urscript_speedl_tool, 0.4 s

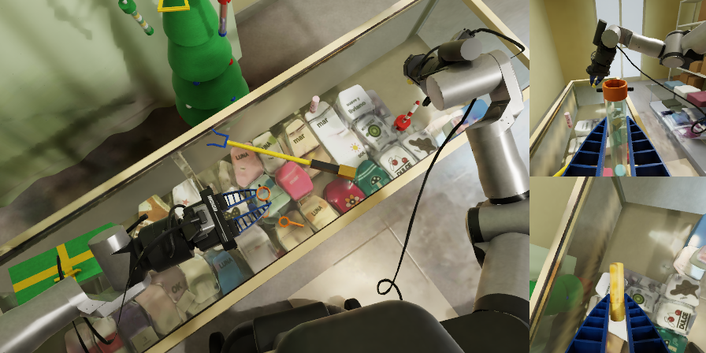R 365 825 468, 7 84 53, 80 27 -54, 17. L -5 693 136, 91 1 42, 42 0 -91, 22. Camera 910, 0 97 25, 100 0 0

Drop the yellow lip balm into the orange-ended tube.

speedl(in_tool([-0.028, -0.185, -0.115, 0.51, -0.10, 0.60]), a=5) # right
rq_move(255) # right
speedl(in_tool([0.000, 0.000, 0.000, 0.00, 0.00, 0.00]), a=5) # left
rq_move(255) # left
